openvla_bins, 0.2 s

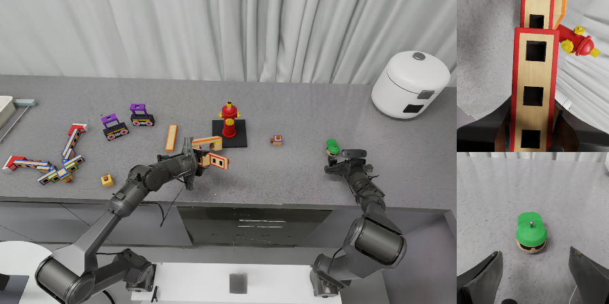R 412 23 965, -1 -48 88, 100 -4 -2, 72. L -72 18 817, 56 -20 80, 0 -97 -25, 31. Camera 870, 0 -55 -83

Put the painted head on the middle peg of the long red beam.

129 122 141 124 118 130 187 128 128 128 128 128 128 0
